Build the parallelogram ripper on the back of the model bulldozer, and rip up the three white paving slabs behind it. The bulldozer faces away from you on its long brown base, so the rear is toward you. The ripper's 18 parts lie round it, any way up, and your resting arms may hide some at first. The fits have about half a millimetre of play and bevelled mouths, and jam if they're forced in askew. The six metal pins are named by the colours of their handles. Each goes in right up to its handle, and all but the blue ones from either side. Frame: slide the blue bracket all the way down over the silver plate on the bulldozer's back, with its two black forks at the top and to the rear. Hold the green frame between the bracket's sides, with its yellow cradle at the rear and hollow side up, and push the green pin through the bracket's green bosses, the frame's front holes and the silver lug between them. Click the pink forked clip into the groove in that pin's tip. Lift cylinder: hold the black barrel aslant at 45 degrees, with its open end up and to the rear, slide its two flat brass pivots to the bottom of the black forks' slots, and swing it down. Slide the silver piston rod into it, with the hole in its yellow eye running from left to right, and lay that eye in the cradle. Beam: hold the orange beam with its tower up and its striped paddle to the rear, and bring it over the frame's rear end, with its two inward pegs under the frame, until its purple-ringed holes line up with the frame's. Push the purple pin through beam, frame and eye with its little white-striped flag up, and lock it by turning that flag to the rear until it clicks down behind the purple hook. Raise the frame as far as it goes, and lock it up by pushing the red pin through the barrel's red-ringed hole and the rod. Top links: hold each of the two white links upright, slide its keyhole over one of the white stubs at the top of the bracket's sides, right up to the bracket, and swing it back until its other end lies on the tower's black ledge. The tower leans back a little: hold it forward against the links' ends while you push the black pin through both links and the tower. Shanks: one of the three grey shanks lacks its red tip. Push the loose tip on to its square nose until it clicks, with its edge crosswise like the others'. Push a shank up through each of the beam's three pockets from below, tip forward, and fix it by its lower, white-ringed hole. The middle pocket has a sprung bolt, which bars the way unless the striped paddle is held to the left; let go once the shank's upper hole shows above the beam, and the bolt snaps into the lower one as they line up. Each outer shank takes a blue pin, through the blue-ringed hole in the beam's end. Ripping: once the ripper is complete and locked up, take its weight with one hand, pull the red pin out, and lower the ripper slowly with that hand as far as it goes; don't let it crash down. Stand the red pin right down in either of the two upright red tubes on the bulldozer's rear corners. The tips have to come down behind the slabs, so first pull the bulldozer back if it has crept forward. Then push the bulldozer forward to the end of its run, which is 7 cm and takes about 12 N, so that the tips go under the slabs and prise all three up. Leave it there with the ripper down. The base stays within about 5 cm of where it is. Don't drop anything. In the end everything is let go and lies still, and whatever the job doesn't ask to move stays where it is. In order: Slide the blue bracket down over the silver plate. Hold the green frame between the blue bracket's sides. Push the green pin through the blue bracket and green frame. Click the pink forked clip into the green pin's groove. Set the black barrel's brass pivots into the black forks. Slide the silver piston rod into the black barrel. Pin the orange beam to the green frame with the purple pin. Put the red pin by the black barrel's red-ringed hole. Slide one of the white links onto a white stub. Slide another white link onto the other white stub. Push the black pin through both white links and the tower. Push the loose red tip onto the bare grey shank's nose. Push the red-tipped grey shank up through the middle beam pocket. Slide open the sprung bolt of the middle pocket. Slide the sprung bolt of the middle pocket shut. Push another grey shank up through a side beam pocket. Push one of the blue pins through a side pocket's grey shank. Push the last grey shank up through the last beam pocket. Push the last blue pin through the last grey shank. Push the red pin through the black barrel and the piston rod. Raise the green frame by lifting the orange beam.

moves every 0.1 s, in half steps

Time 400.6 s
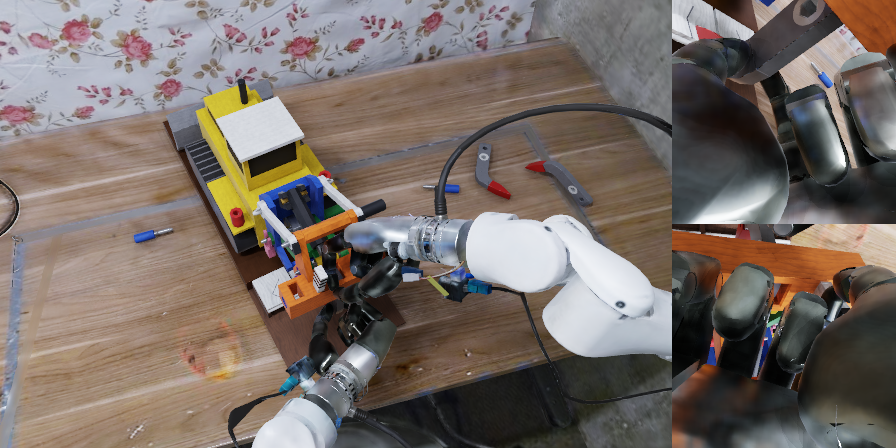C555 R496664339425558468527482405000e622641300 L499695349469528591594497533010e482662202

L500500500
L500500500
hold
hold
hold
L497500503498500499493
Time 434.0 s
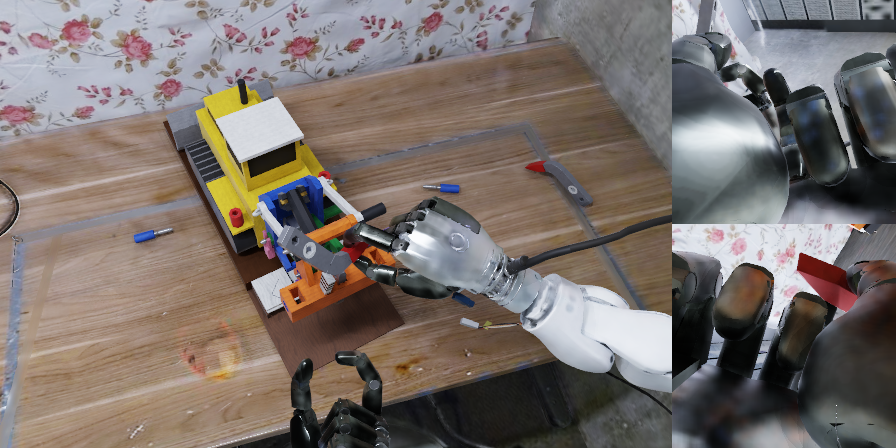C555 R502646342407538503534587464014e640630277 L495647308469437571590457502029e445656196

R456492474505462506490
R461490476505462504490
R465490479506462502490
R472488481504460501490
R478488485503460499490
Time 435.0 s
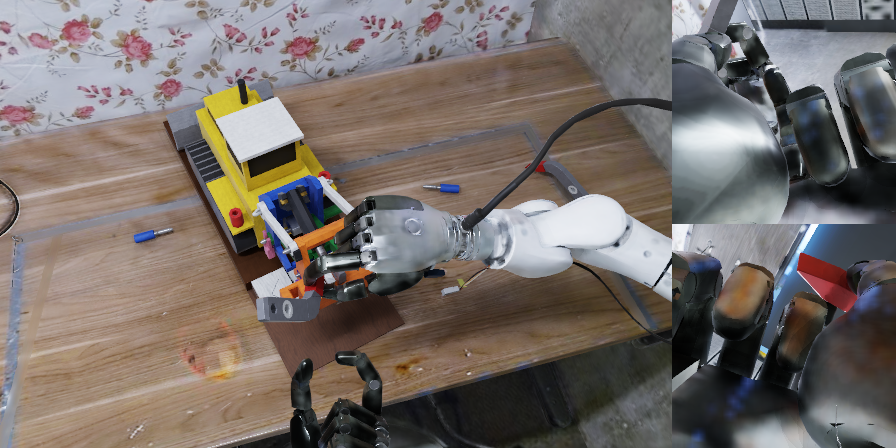C555 R492645330421540454549587490014e625635303 L495647308469437571590457502029e445656196

R499492491501476496490
R496490492499476496490
R495488494501478496490
R496492492501476496490
R496490492499474496490
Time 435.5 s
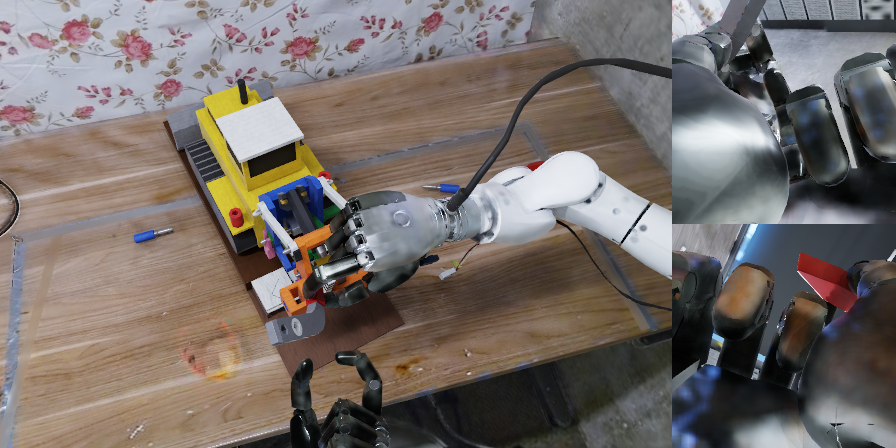C555 R492644326434543438554584501014e616633313 L495647308469437571590457502029e445656196

R494490498501484498490
R495490503
R497494501
hold
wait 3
L491484514
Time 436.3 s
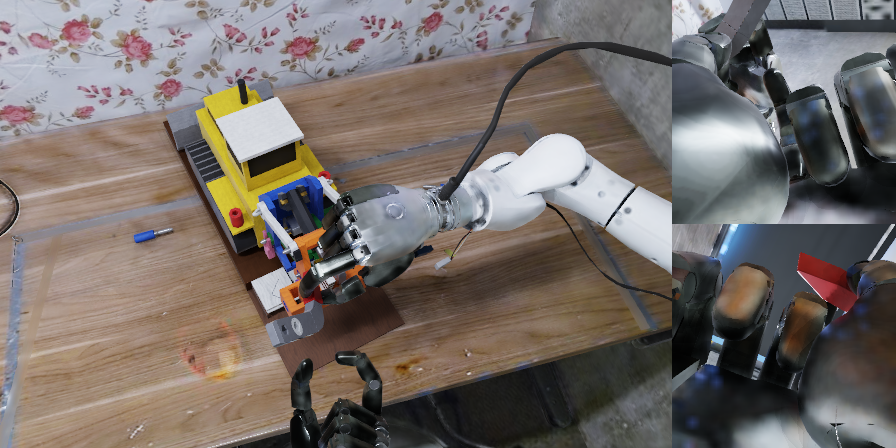C555 R492643326437544435554584504014e612633316 L495647308469438572590457502029e444655196

L484468526499500502500
L485466527
L491474522
L494480521
L494480521
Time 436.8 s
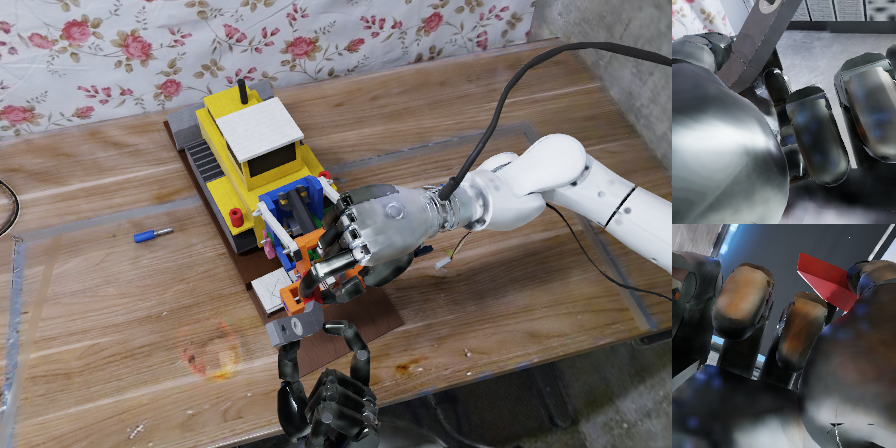C555 R492643326437544435554584504014e612633316 L492641315469438572590457502029e441655198

L498490514502500501488
L503500509502500501488
L505504506500500500491
hold
hold
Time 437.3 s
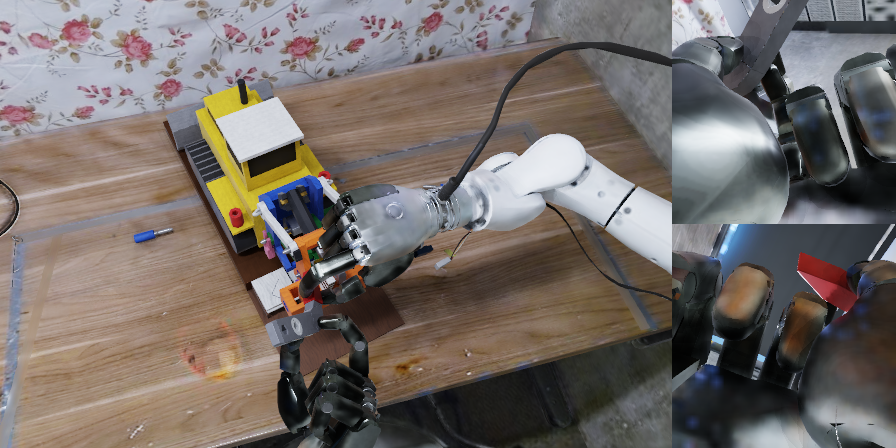C555 R492643326437544435554584504014e612633316 L492640316469437571591458502016e440655200

hold
hold
hold
L500500500500500500485
L500500500500500500485
L500500500500500500491
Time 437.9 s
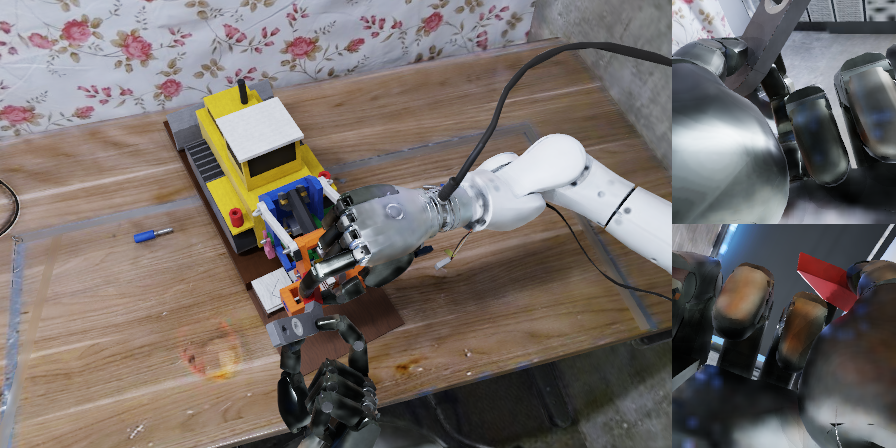C555 R492643326438544435554584504014e612633316 L492640316469437571591458502011e441655200

L500500500500500500492
L500500500500500500492
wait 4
R500500500497500501514
R500500500497500501509
R499502502500500500521
R499504502500500500516
R499504502500500500508e502488507
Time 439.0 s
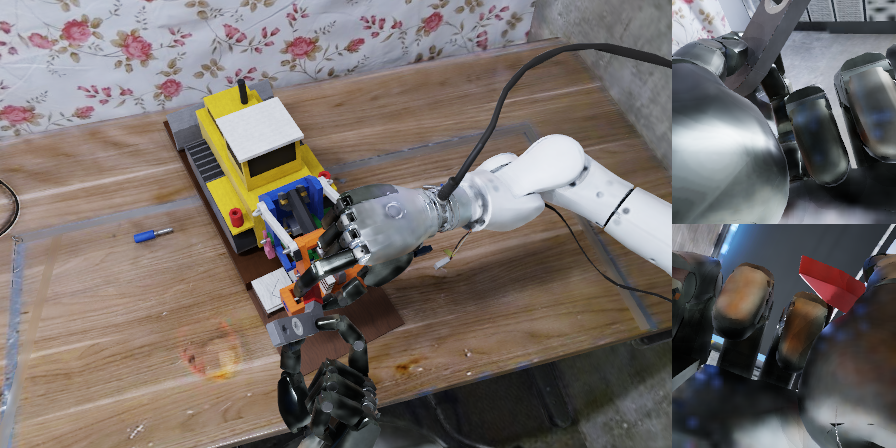C555 R491643327437543435554584504032e612633316 L492640316469437571591458502011e441655200

Re504488508
hold
hold
hold
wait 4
R517488518
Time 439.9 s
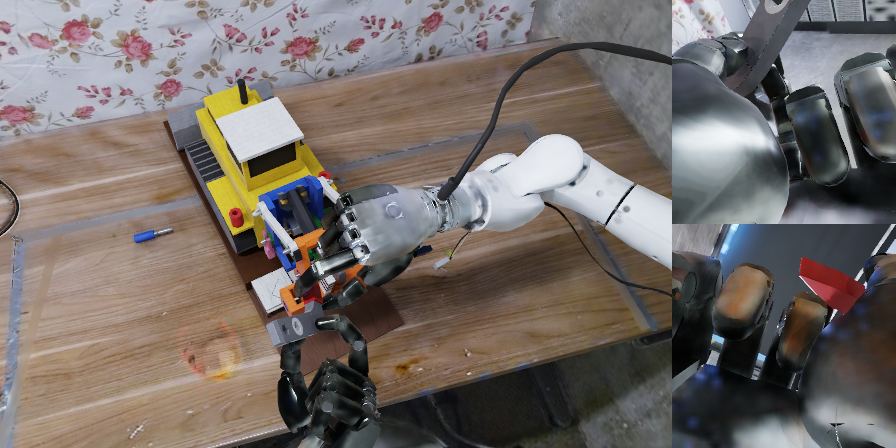C555 R492643327437543435554584504033e613631317 L492640316469437571591458502011e441655200

R533476535
R537472549490514497500
R533474550485526495500
R530496539481530492500
R524508530478530491500
